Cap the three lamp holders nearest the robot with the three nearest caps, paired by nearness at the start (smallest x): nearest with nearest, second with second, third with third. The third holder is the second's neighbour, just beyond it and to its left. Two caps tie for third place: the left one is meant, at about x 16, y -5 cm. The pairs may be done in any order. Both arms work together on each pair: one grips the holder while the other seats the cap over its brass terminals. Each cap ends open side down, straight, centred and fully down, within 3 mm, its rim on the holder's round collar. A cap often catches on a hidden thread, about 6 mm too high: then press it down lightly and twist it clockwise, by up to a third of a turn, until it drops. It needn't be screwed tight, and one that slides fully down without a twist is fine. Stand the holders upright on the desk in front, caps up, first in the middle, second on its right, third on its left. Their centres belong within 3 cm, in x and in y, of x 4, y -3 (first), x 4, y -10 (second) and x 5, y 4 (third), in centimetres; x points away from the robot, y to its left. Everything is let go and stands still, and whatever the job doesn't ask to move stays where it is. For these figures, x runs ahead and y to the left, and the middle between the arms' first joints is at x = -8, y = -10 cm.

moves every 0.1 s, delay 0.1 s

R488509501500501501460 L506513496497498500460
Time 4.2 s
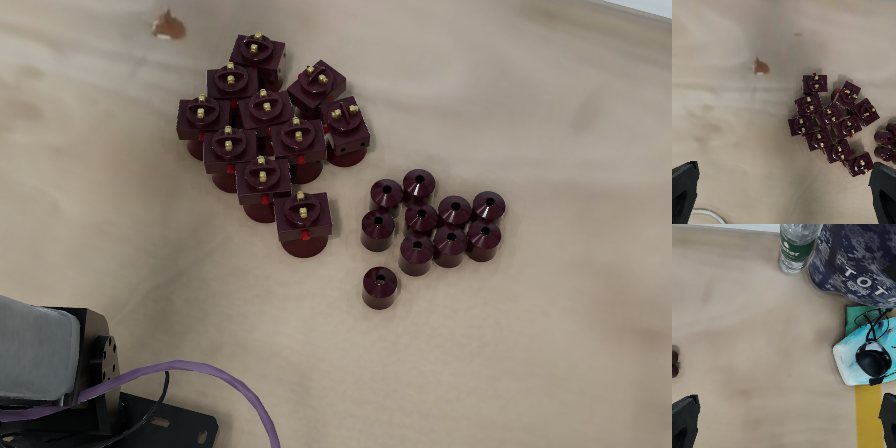C562 R594601329513588545597499474090 L461602364514589544597498474090

R476519502500502501460 L512525493495497500460
R471522501501502502471 L514530490493496501473
R470520502503504501491 L514529490495494501493
R472517503504507500495 L514528492496492500500
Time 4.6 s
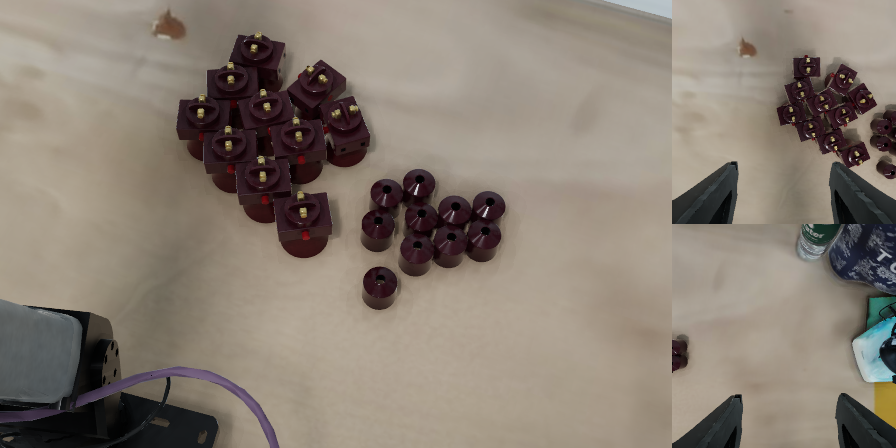C562 R586608329510590543597501476044 L466611362514592537597496474046

R470520505504507500500 L514530491496491500500
R470522505504508501500 L514531491496491500500
R472522505504509501500 L515532492496491500500
R472522506505509501500 L515532492496491500500
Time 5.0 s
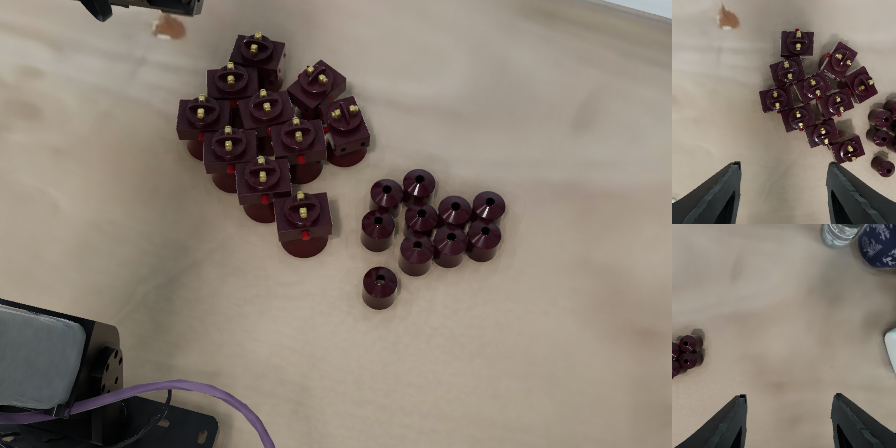C562 R573618329509590542597502475042 L472624357511595529598495479044

R471521507505510501500 L515531493496491500500
R471521507505510501500 L515532493496490500500
R472520507506510501500 L515534493495491500500
R472521507506510501500 L515536493494491500500
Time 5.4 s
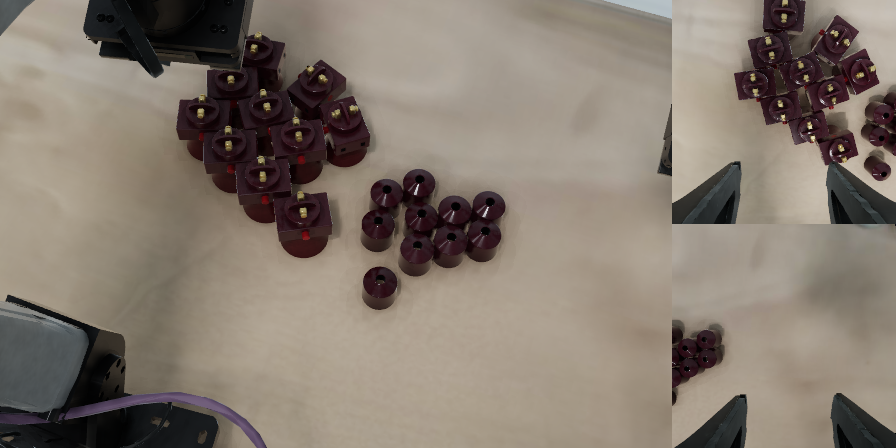C562 R563626330509590543596503473042 L477634354510597524599494484044

R472523507505510501500 L515536493494491500500
R471523507505510502500 L515535494494491500500
R471524508504510502500 L512531495494491500500
R471525508504510501500 L510529496494491499500
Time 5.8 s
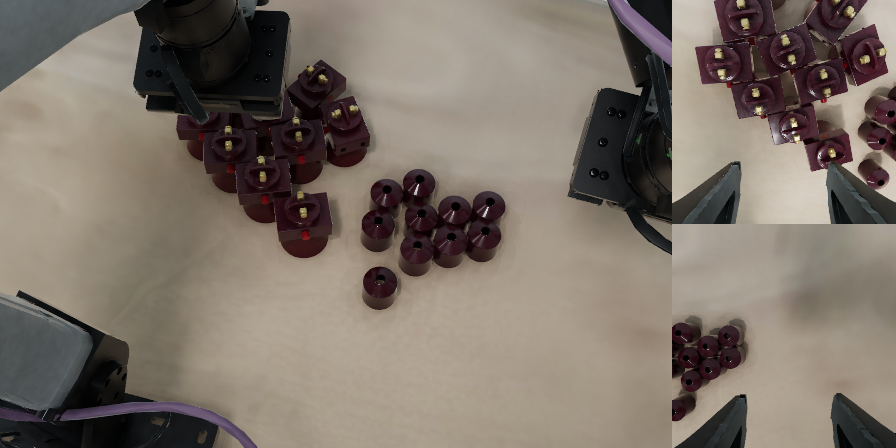C562 R552634330509590544595505470042 L482646351508598517599493490044

R471524508505509501500 L508527496494491499500
R470525508505509501500 L507523496495494499500
R470525507505509501500 L505520496497496499500
R470524508505509502500 L504517496498498499500
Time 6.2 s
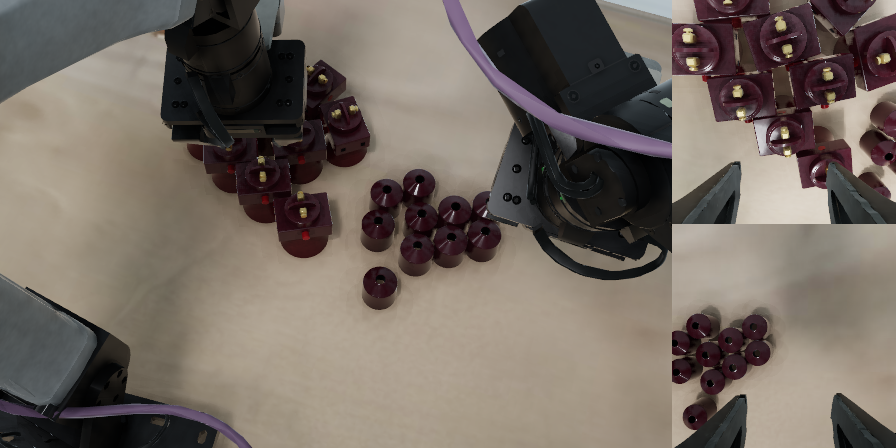C562 R541644331510589544594506467042 L484654350508599513600493497044

R470525507505509502500 L503511496
R470525507505509502500 L502506497
R471523507505508501500 L501503497
R482515506505507500500 L500503496
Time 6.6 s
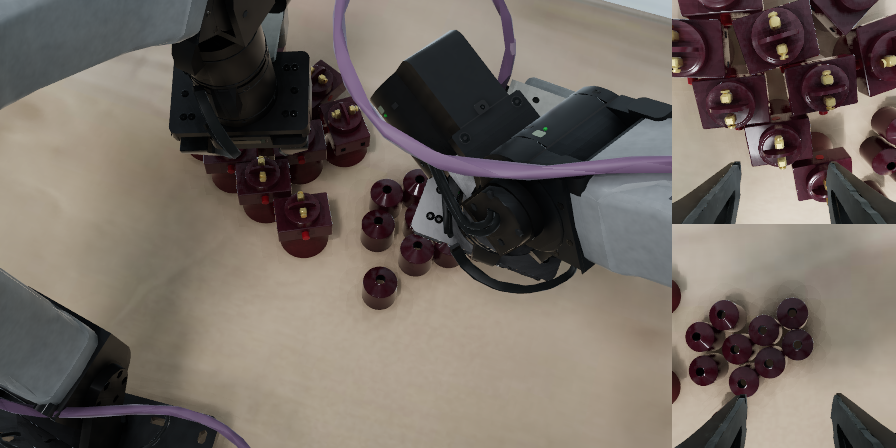C562 R528654332510589544592508463042 L486657350509599513600491498044

R487512506504506500500 L499503495
R490510506504505500500 L499503495497499501500
R490513504503503499500 L499503494497499501500
R490512503503502498500 L499503494497499501500
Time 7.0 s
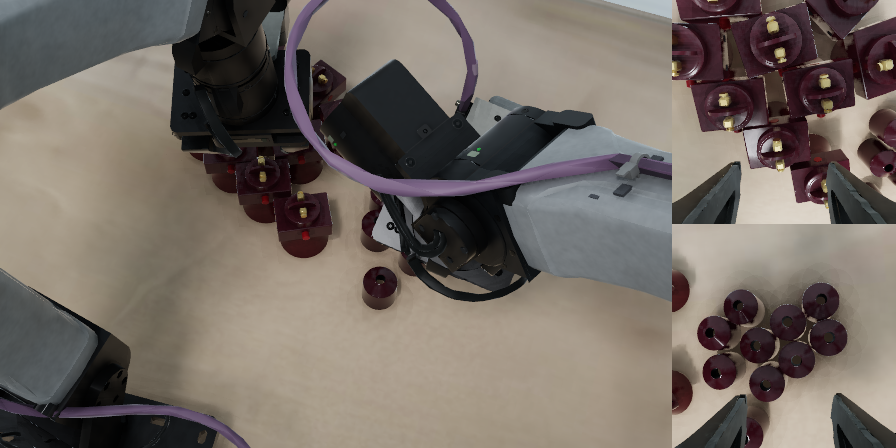C562 R524658333510589545591510460042 L486657350509599514600491498044

R493509503503502498500 L499503494497499501500
R497508502503502498500 L498503494497499501500
R499508502502502497500 L498503494497500501500
R501509501502502497500 L498503494497500501500
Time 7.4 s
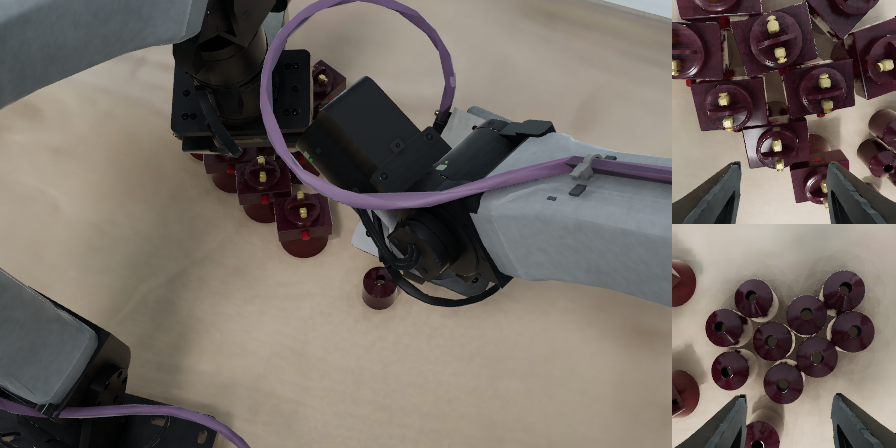C562 R520661334509588546591512459042 L486657350509599514600491499044

R502511500501502496500 L498503494497500501500
R502511499501502497500 L498503494497500501500
R503509499501501497500 L498503495497500501500
R503506498501501497500 L498503495
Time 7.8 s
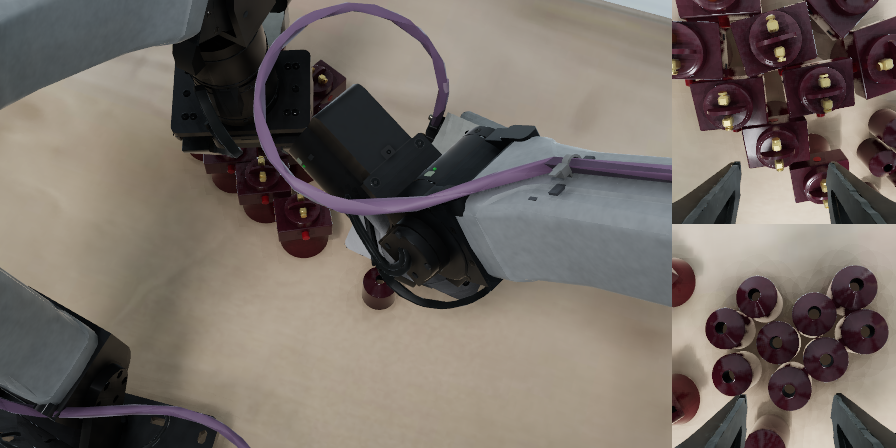C562 R520664334509588546590512459042 L486657350509599514600491499044

R504504498501501496500 L499502496
R504503499501501496500 L499502497
R505503498501501496500 L499502497
R505503498501501496500 L499501497
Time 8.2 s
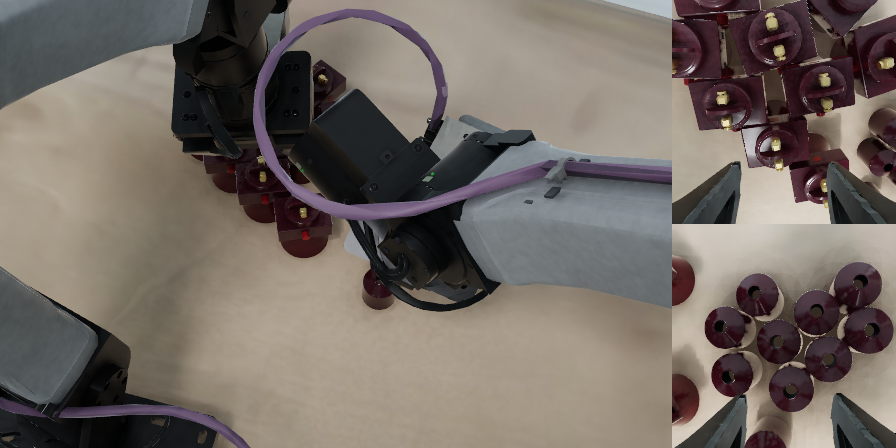C562 R519664334509588547590513459042 L486657350509599513600491499044

R505502498501501496500 L499501497
R505503498500501496500 L499501497
R505503498500501496500 L499501497
R505503498500501496500 L499501497
R505502498500501496500 L499501497
R505502498501501496500 L499501497
R505502498500501496500 L499501497
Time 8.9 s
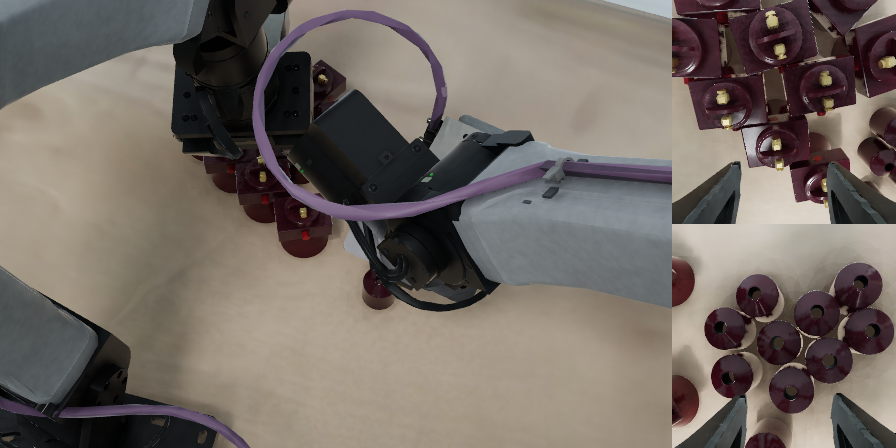C562 R519664334509588547590512459042 L486657350509599512600491499044

R505502498500501496500 L499500498
R505502498500501497500
R504501498500501497500
R504501498500501497500
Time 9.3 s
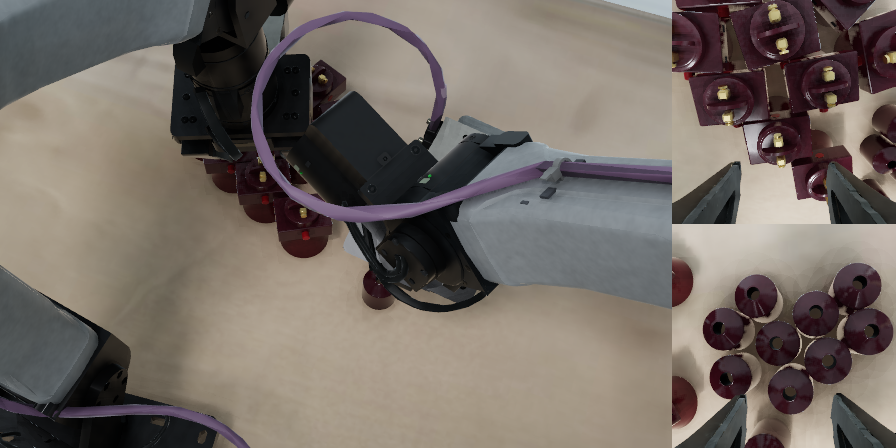C562 R519665334510588547590512459042 L485657349508599512600492499044

R504501498500501497500
R504501498500500497500
R504501498500500497500
R504501498500500497500
R504501498
R504502498
R504502497
R503502497
R503502497
R503509497498500496500 L500506500498498502500
R502516497496500494500 L500513499495496503500
R502521497495500493500 L500518499493497505500
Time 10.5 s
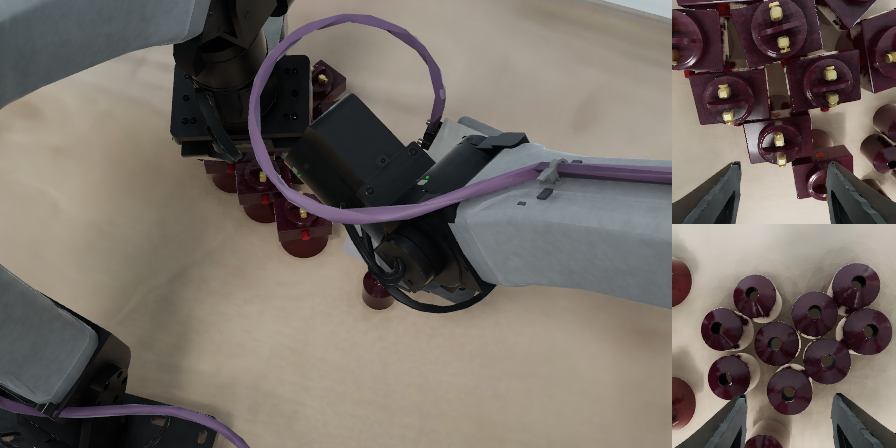C562 R520666334511588546590510458042 L485658349508599510600492500044

R500518499496499493500 L500517500493498504500
R498510502498500496500 L501511502496499503500
R497507503499500497500 L502506505498500502500
R499507502498500496500 L503504506499500502500
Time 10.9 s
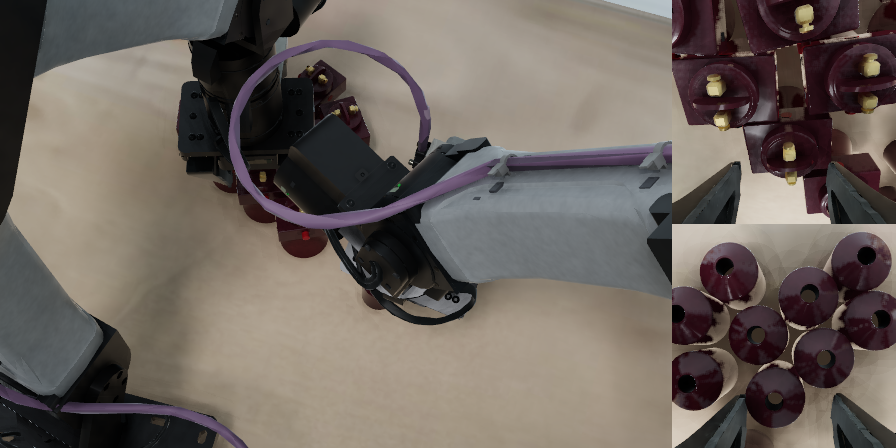C562 R520672333516589542591502459042 L485664347503600501600497502044

R499507502498500496500 L504504507499500502500
R498503503 L503503506
R499500502 L502500506501500500490
R499498502 L502498506502500500490
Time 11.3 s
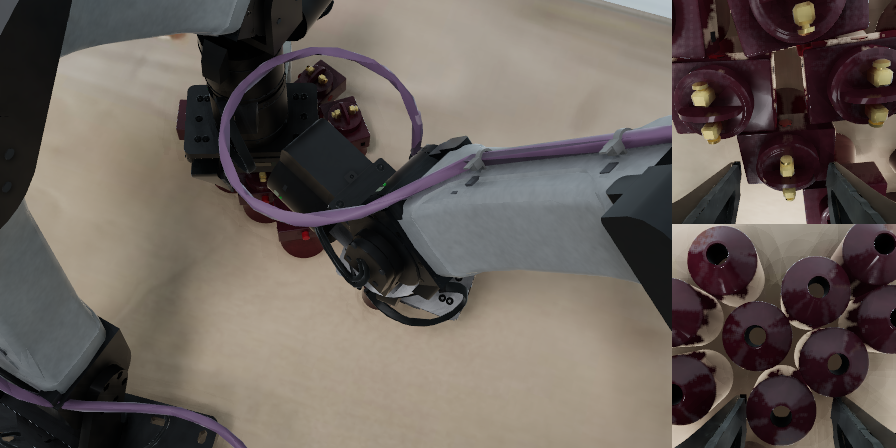C562 R520675333518590540591500459042 L485666347501600498600499502042

R499498502 L502498506501500500494
R499497502 L502498506
R499498502 L502498506
R499498502 L502498505
R499498502 L501501505500500501500
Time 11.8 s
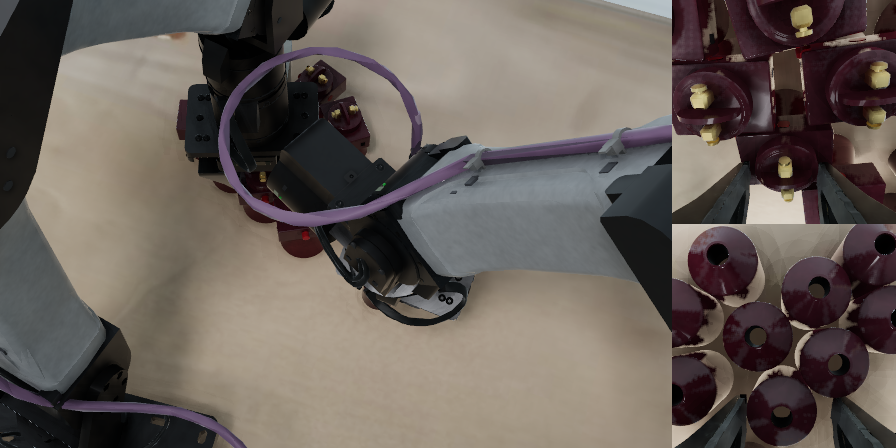C562 R520675333518590540591500459042 L485666347501600498600499502035

R499498502 L501504504499500502500
R499498502 L500506503
R500498501 L500505503
L500505503
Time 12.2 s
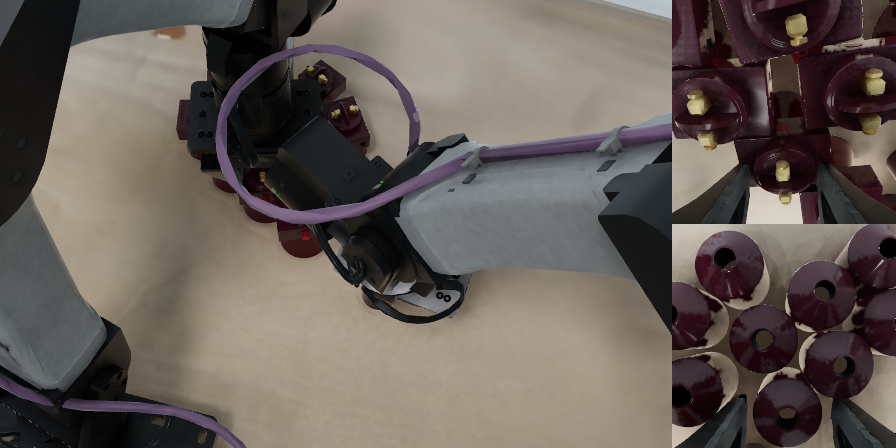C562 R519675334518590540591500459042 L485666348500600497600500502035

R502499499500500499460 L500505503500500501466
R502499499500500500460 L500505503500500501466
R501500499500500500473 L499506502500500501472
R501500499500500500473 L499505502500500501472
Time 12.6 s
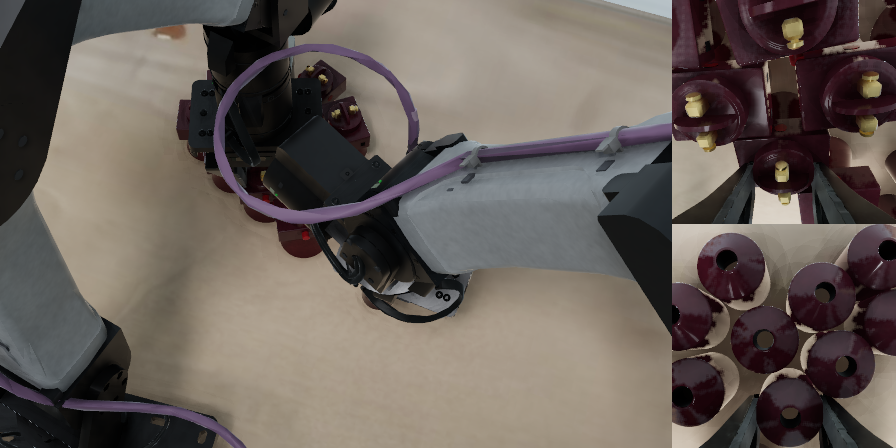C562 R519674334519590540591499459028 L486666348500600497600500502029

R501500499500500500473 L499505502500500501472
L499505502
L499505502
L500505502
L500505502
L499505502
L499505502
L499505502
L500505502
R501484499504500504490 L491493495506498498490
R501468499508500508490 L483480489511496495490
R504449499507494507490 L477470479518496491490
R505438501505487505490 L476463476522497489490
R518451496502483500490 L481465475521498489490
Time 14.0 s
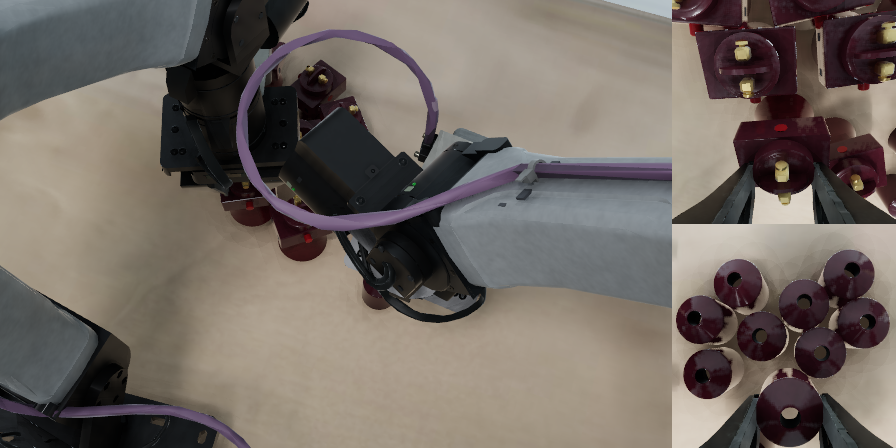C562 R520662333511587548592509463028 L481658342509599513599490504029

R530468490498482497490 L485470475518499491490
R535483487496483496490 L488476477514500493490
R538493483495482496490 L501485475506496498490
R536496483496480497490 L513493473498492502490
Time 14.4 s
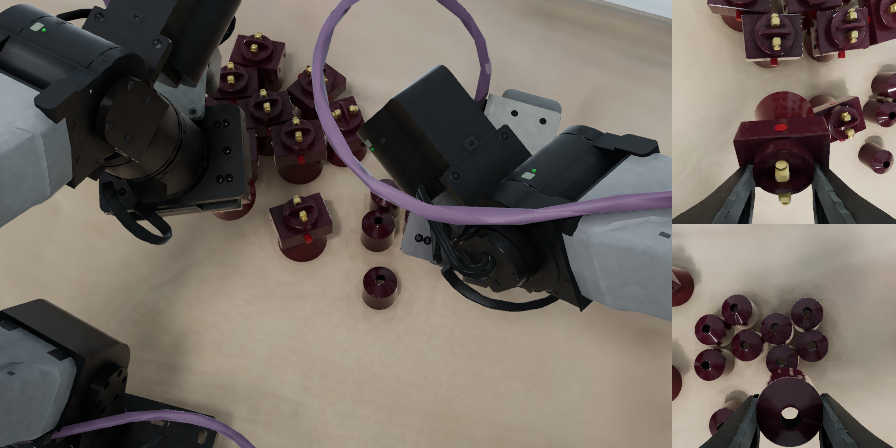C562 R530653331507586550596507473028 L477649335519593531598480502029

R534496484497480498490 L519498473494489505490
R533495485497479499490 L521499479494483505490
R532495486498478499490 L525497484497479503490
R530496485498478499490 L526499486497479502490
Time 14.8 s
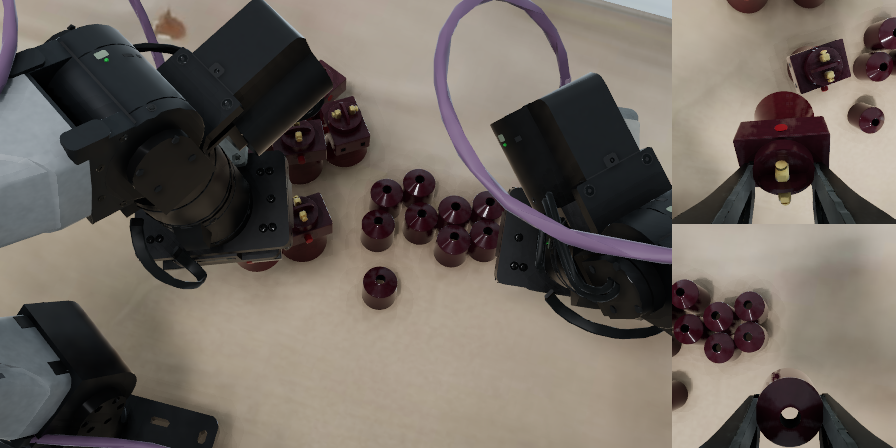C562 R544651326504587549599504485028 L485650324513597522599486505029

R525497485498477499490 L529502487498478501490
R522497486498475499490 L532503487498478501490
R518497487498476500490 L532504487498480500490
R514497489499475500490 L535505487497480499490
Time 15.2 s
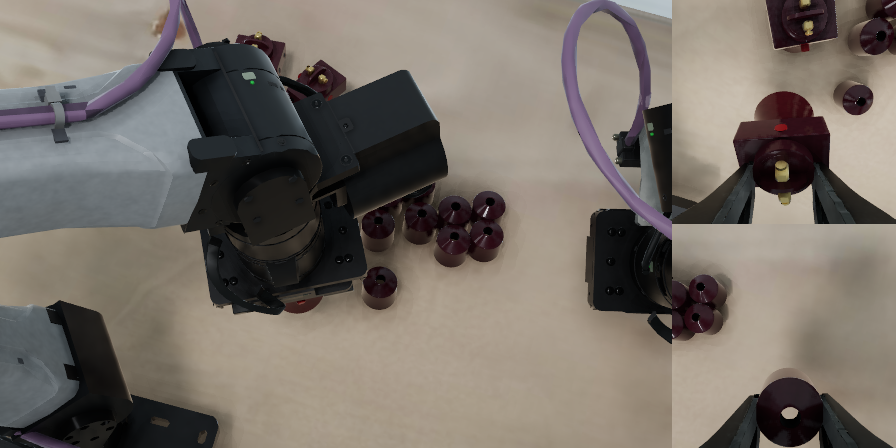C562 R559650322500588548600500499028 L496653316503599516598494521029

R508497490500474501490 L537506487497480498490
R505497492500474502490 L537506486496482498490
R498497495501474502490 L536510484494483498490
R491496498502475502490 L531511485494484497490
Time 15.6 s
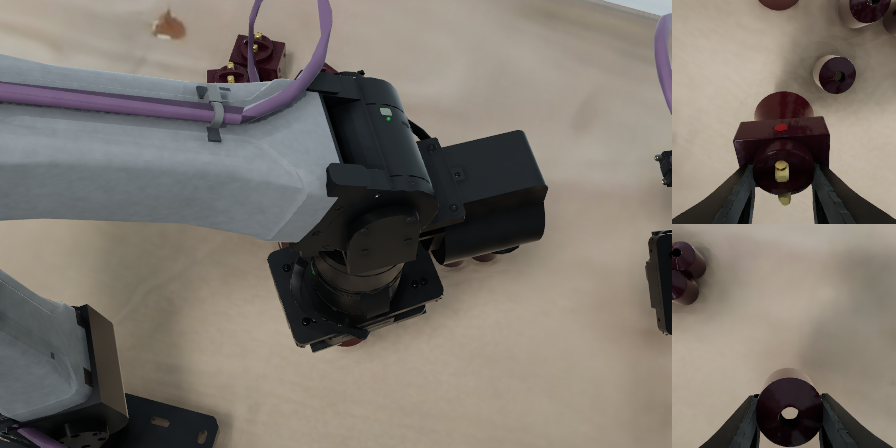C562 R565650319495589546599499513028 L505656312499599512594497535029

R488495502503477502490 L527512486494485497490
R488494504504482503490 L520508490495489497490
R491493505504484503490 L516508493495490497490
R492492506504485504490 L513508495495490498490
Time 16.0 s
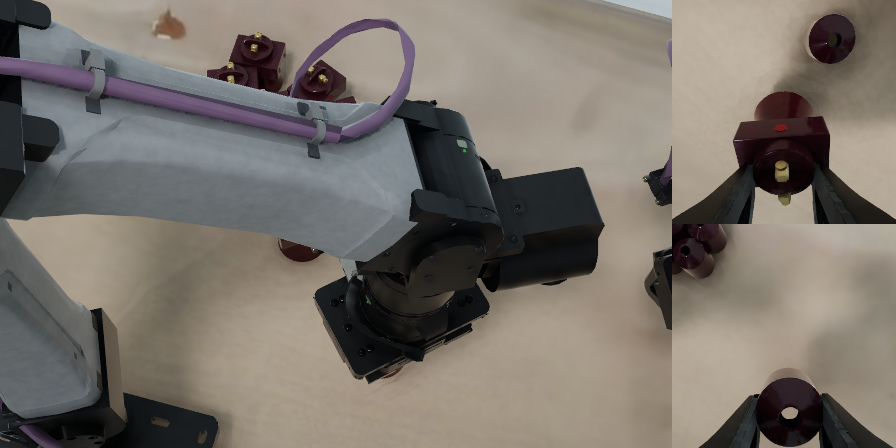C562 R564651318488590543595498532028 L512661308498600506588499547029

R492491506504486504490 L511509495495491499490
R492489506505487504490 L510508496495492499490
R492488507506488503490 L510507497496493498490
R493487508506491504490 L508503498497495498490
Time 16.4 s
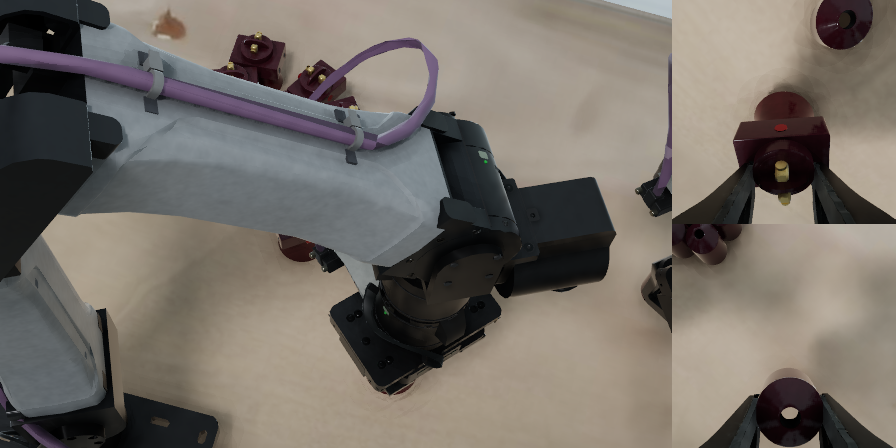C562 R564652317484590540591498541028 L515664306498600501584501554029

R493487508506489504490 L506504499498497498490
R493487508506487504490 L504505499
R493488508505485503490 L503508500
R493488508505487503490 L500508500
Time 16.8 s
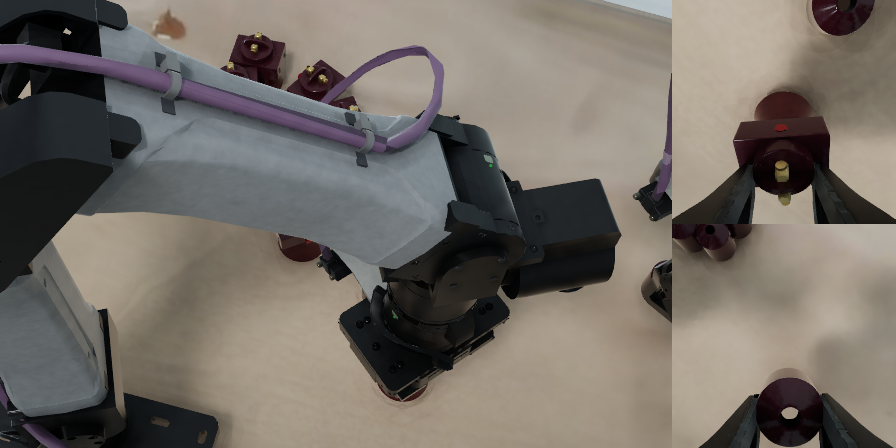C562 R564652317481590540587497548028 L517665306501600500583500556029

R493488508505490504490 L498507500
R493488507505493505490 L496505500
R493488507505495505490 L495504499
R493488508505496505490 L495504499
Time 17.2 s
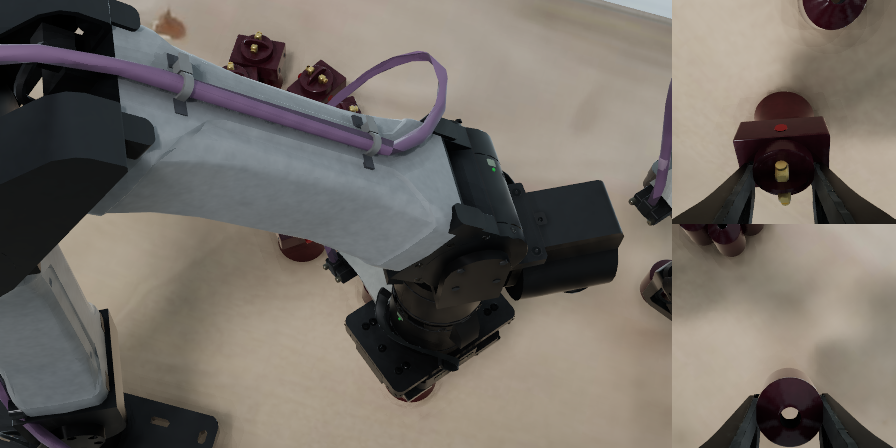C562 R564652317479590539585497553028 L518666306502600500583499556029

R494488508505497505490 L494504499
R494488508505497505490 L494504499
R494488508505497505490 L494504499
R494488508505497505490 L494504499
R494488508505498505490 L494504499
R494488508505498505490 L495503500
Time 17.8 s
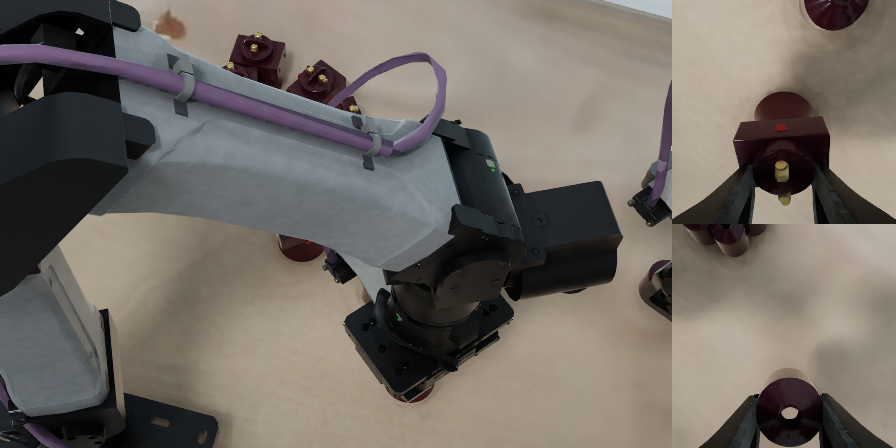C562 R563652317479590539584497554028 L517666306501600500583499556029

R494488508505498505490 L496503500
R494488508505498505490 L496503500
R494488508505498505490 L496503500
R494488508505498505490 L496503500
R495489507504498504490 L496503500
R497492505503498503490 L496503500
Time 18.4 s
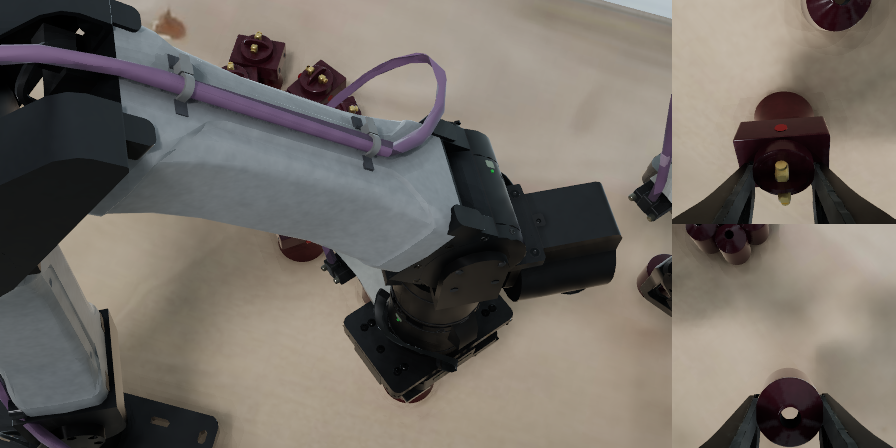C562 R563650318476588541584497555028 L517666306501600500583499556029

R498496502 L496502500
R498499500 L496502500
L496502500
L496502500
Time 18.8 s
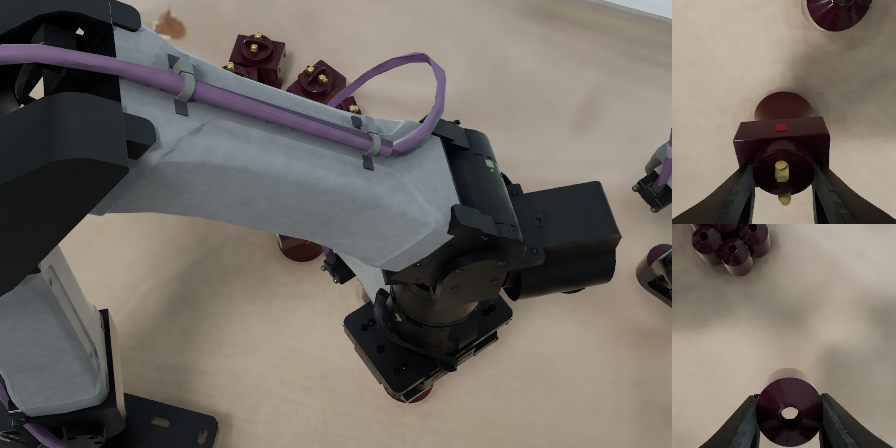C562 R562649319475587542583498555028 L517666306501600500583499556029

L496502500
R499500500501493500490 L497498500500500502540
R499500500501486499490 L498494500500500502540
R499500500502481499490 L498494500500500502538
R498499500502478499490 L501494500500500500508
R497499499503477499490 L505496504494499495500
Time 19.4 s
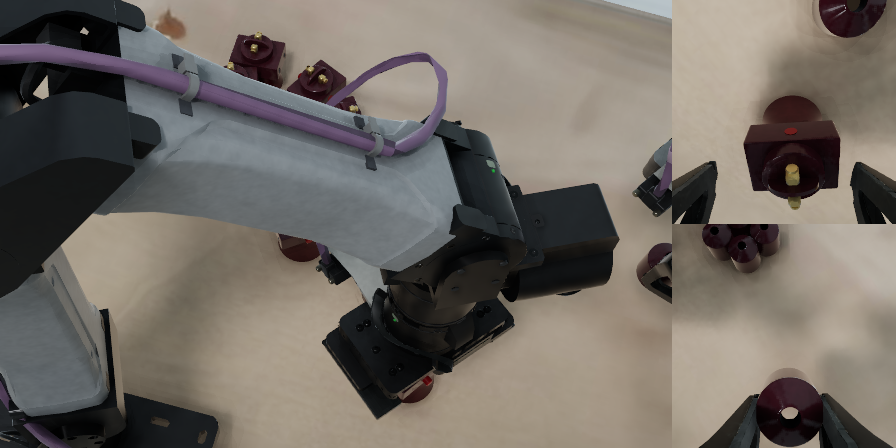C562 R563649319470587539575496566028 L516666306498600499583502556073

R496499499503476499490 L507498507488498489500
R496500498503476499490 L508499507482498485500
R496500497502475499490 L510498502480500481500
R486500494502475499490 L516493498480501478500
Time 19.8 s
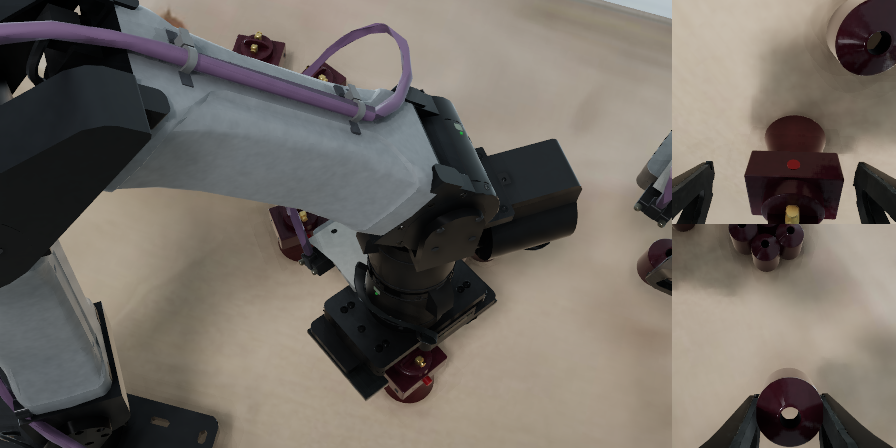C562 R563649320464586535559492581028 L513669309504599484578507562073

R475500490502475500490 L518491497480502476500
R463500486502477500490 L519490497481502475500
R455500483501478501490 L518490498482502476500
R462501484500484501490 L516490497486502480500
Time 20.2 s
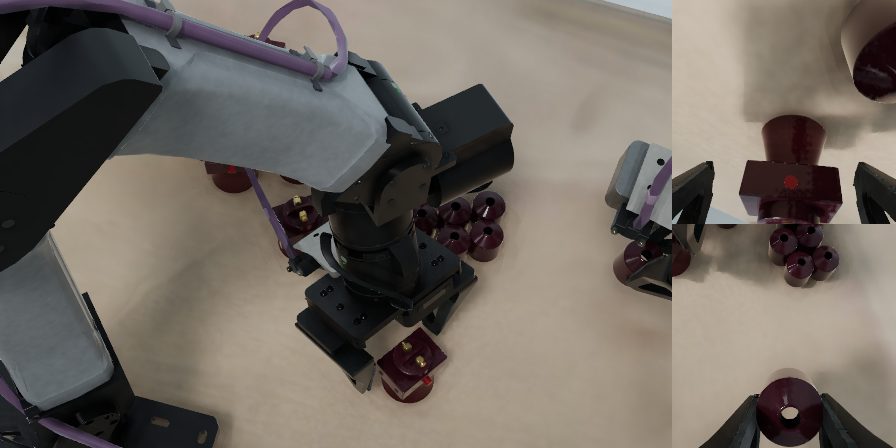C562 R554647319457586529536487592028 L514670308522591465576506564073

R463504482499487501490 L516491497487502480500
R462506482498488501490 L514493497486502480500
R467507484497490501490 L512494499488501483500
R468507486498490500490 L512494500487501482500
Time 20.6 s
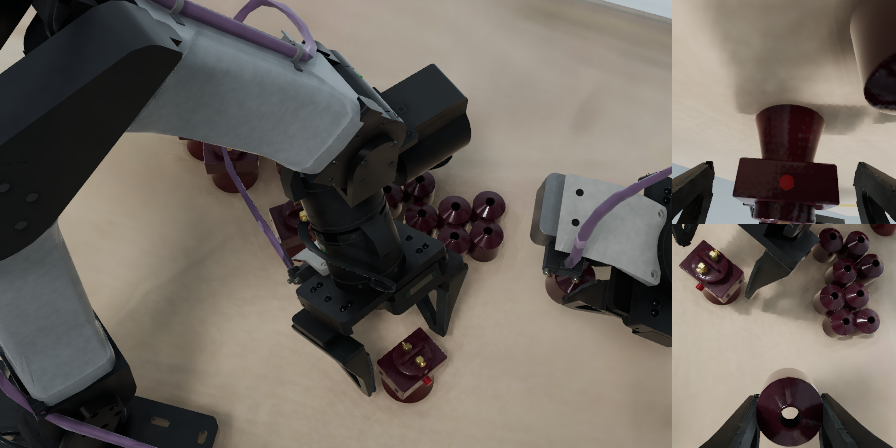C562 R543647315452585523521486597028 L515670308533583454576506565073

R469507488498491499490 L512492499487501481500
R470508487498491499490 L511493500488501482500
R476509490499493498490 L508493499494501486500
R483511493499494498490 L507493500499502490500
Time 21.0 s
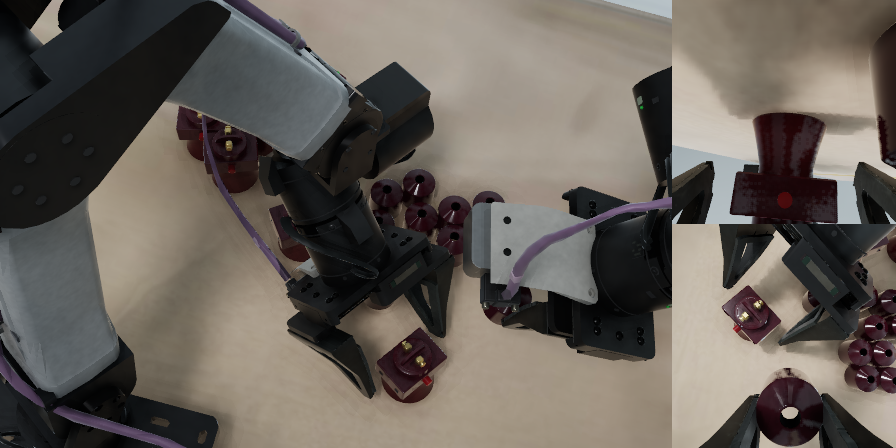C562 R532646311448584516506485599028 L516671307542572445575506566073

R486512494499495498490 L505493501502502493500
R489512495499496497490 L505493503503501494500
R491512495499497497490 L505493503503501495500
R494513495499499497490 L506493504503501495500
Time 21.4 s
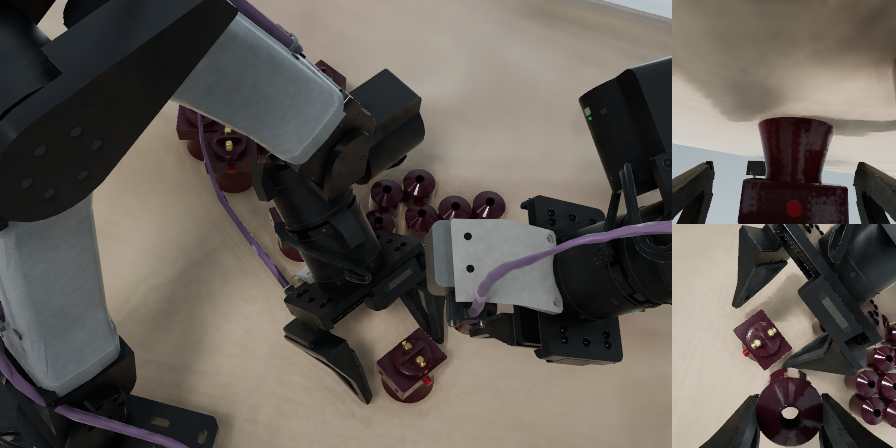C562 R526647310446584512498484599028 L515672306544570443576506565073

R496514496498501497490 L507492505503501495500
R497516496498501497490 L507492505503501495500
R497516497498502497490 L507492505503501495500
R498515497498502497490 L507492505503501495500
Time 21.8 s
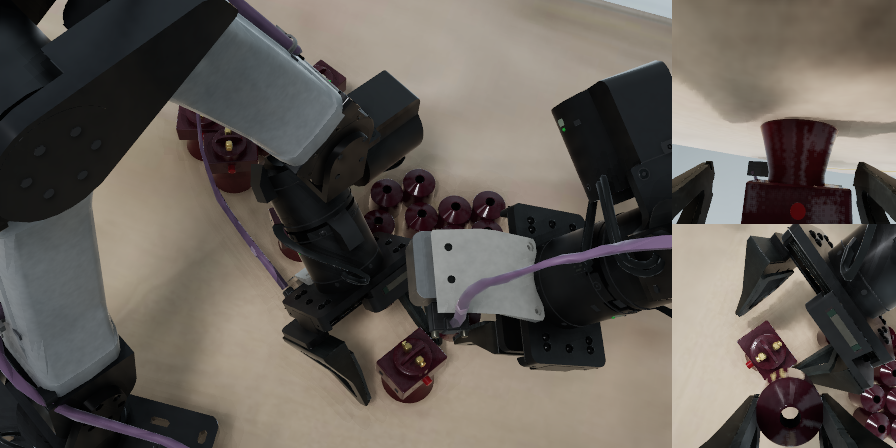C562 R523648309446584511496484599028 L515672306544570443576506565073

R500513498498502497490 L507492505503501495500
R501511498498502497490 L507492505503501495500
R502510498498502497490 L506493504502500496500
R503510497498502497490 L505495504501500497500
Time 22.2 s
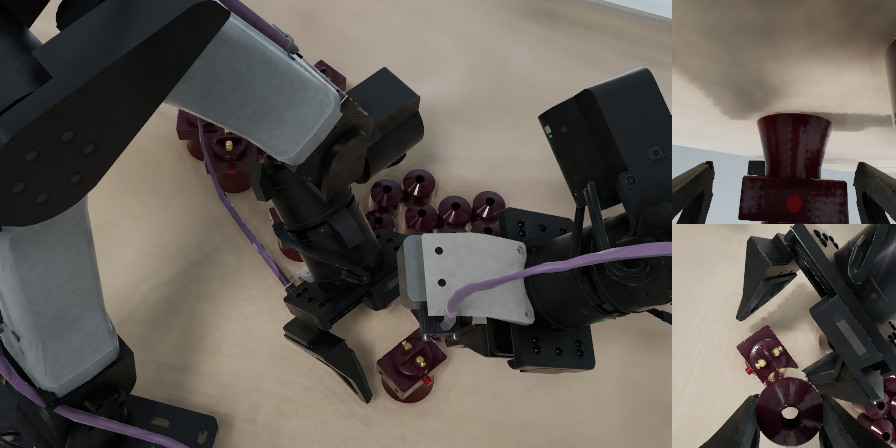C562 R522650309446584511496484599028 L515671307545570444577502564073

R503510497498502497490 L505496503
R503510497498502497490 L505496503
R503510497498502497490 L505496502
R503510496498501497490 L505496502
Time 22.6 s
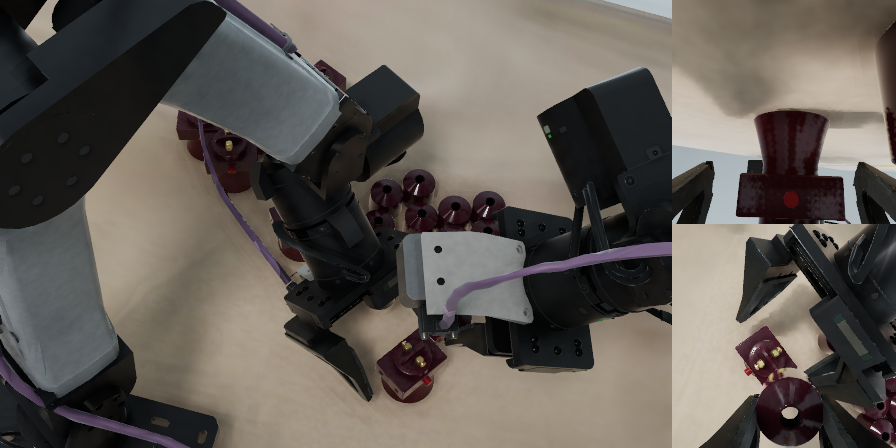C562 R522649309446584511496484599028 L515671307545570444577502564073

R503510496498501497490 L505496502
R503510496498501497490 L504496502
R503510496498501497490 L504496502
R504510496498501497490 L504496503
R503510496498501497490 L504496503
R503509497499501497490 L504497503
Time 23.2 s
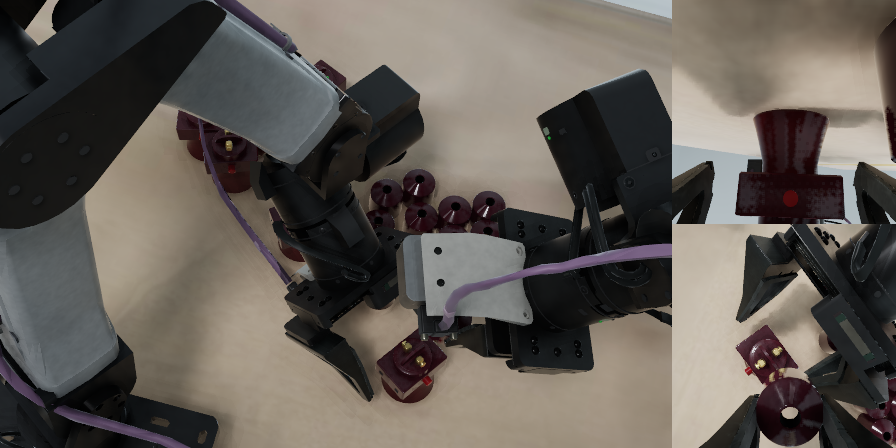C562 R522650309447584511496484599028 L516671307545570444577502564073

R502507498 L503497502
R502507498 L503497502
R502506498 L503497502
R502506498 L503497502
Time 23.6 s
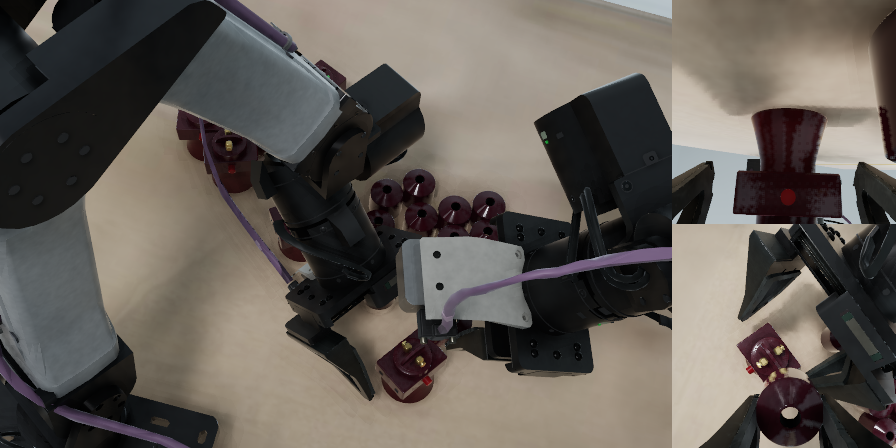C562 R522651309447584511496484599028 L516670307545570444577502564073

R502506498 L503497502
R502506498 L503497502
R502506498 L503497502
R502505498 L502498501
R502503499
hold
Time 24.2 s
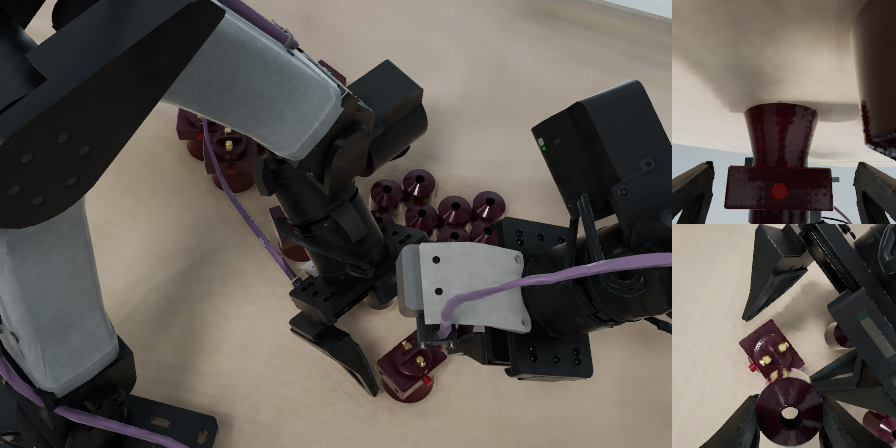C562 R523652308448585511497485599028 L517670308546569444577501564073

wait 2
L499501499499500501491
L499503498499500501491
L499503498499500501460
L498503498499500501460
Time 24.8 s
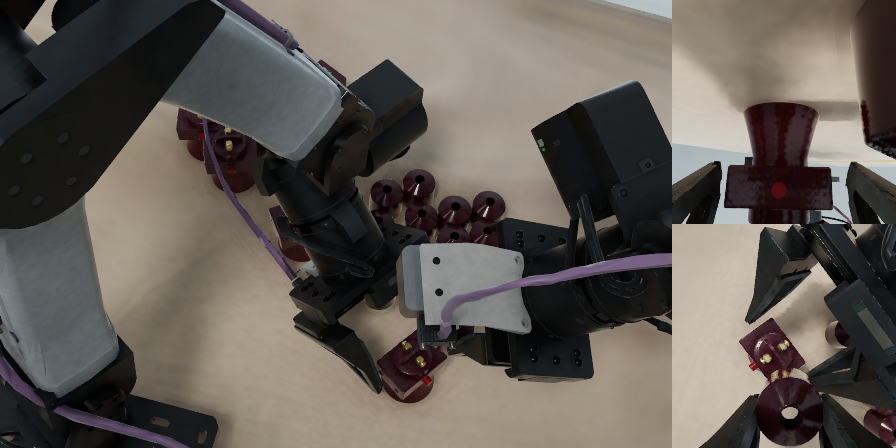C562 R523652308449585511497485599028 L517670308546569444577501564049

L498503498499500501460
L498503498499500501460
L498503498499500501460
L498503498499500501460
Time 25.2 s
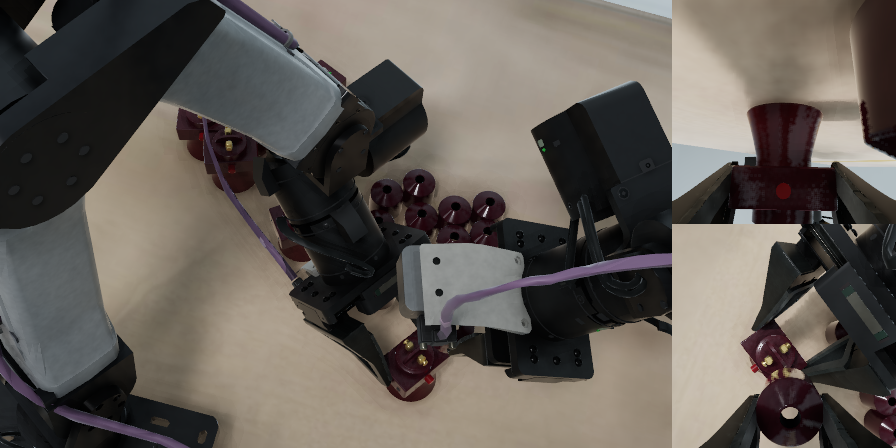C562 R523652308449585511497485599028 L517670308546569444577501564047

L497505499500500502490
L495508499501500504490
L493510500501500505490
L491512500502501506490
L490513500502501507490
L490513500502501507490
L490513500502500507490
L491513500502500507490
L491513500502500507490
L491512500502501506490
L491512500502501506490
L491512500502501506490
L491513500502500507490
L491513500502500507490
L491512499502501506490
R493503499497497499490 L491512499502501506490
R487506499494494498490 L491512499502501506490
R483510499492493496490 L491512500502500506490
R481507503493493497490 L491512499502500506490
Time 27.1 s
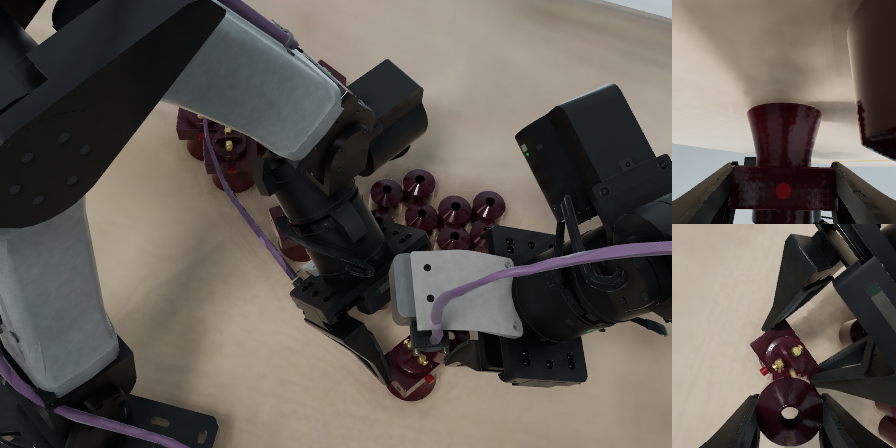C562 R522655307451587505494491599028 L517670308546569445577500564047

R486502504496495498490 L491512499502500506490
R493506503496498497490 L491512499502501506490
R497507503496499497490 L491512499502501506490
R498507503496500496490 L491512499502501506490
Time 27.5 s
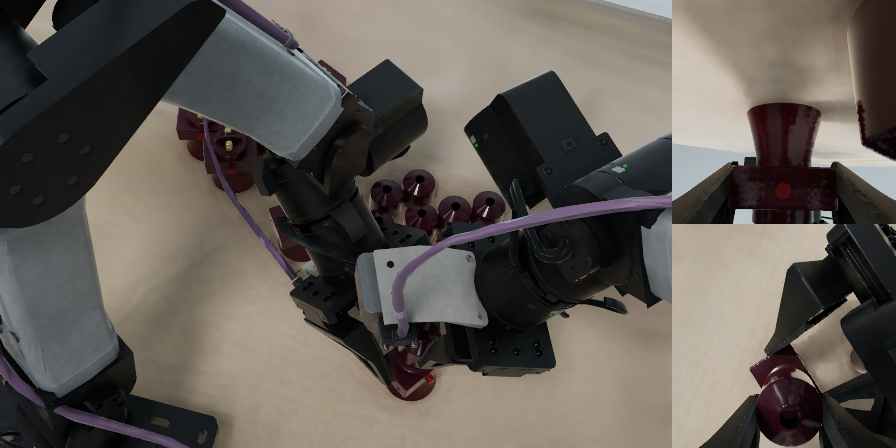C562 R518658307453588497488497599028 L517670308546569445577500564047

R498505503496500497490 L491512500502500506490
R499505502498500498490 L491512499502500506490
R500508501 L491512499502501506490
R500511501 L491512499502501506490
